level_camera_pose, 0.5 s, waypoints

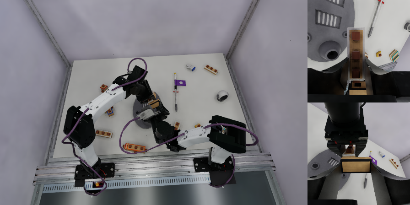R -3 783 441, -26 -3 96, 84 -49 21, 63. L -20 819 501, 40 83 39, 83 -50 23, 31. Camera 974, -1 86 51, 100 1 0
R499696360474497596584451521063 L495705375540583539583450523031

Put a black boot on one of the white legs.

R498696360474497597584450521022 L495705375540583539583450523000
